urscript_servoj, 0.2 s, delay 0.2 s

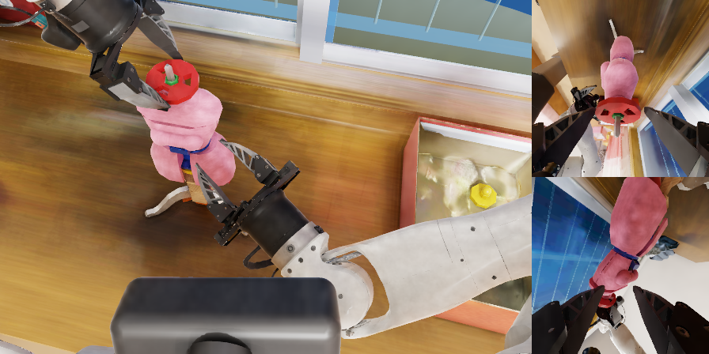R joints -8 -48 -40 -130 -150 7 66, 356 56 269, 73 67 13, -56 70 -45, 48. L joints -55 -56 60 -85 100 -9 70, 426 112 357, -4 -52 -85, 100 -6 0, 82. Camera 0 -25 854, 49 2 -87, 2 -100 -1
servoj([-0.1449, -0.8367, -0.7060, -2.2633, -2.6102, 0.1268, 1.1488]) # right
rq_move(106) # right
servoj([-0.9645, -0.9813, 1.0396, -1.4893, 1.7438, -0.1598, 1.2225]) # left
rq_move(2) # left

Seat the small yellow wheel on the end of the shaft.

servoj([-0.1483, -0.7902, -0.7057, -2.2850, -2.5668, 0.1426, 1.1562]) # right
rq_move(100) # right
rq_move(0) # left
